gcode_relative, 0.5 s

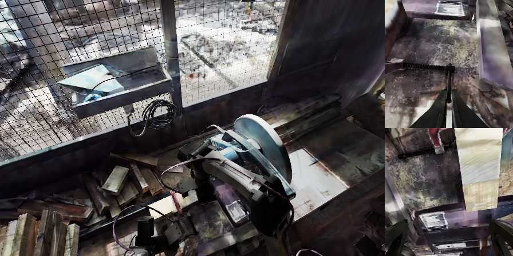R 295 1 146, -1 -4 -100, 99 15 -2, 90. L 171 92 35, 30 -78 -55, -92 -39 5, 5. Camera -90 59 908, 70 -4 -71, -9 -100 -3

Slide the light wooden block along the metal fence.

T1 G91 G1 X29.5 Y5.2 Z-33.4 A-3.5 B-0.4 C4.6 S89.6
T2 G91 G1 X-0.6 Y0.5 Z-1.8 A0.2 B0.8 C0.1 S2.2
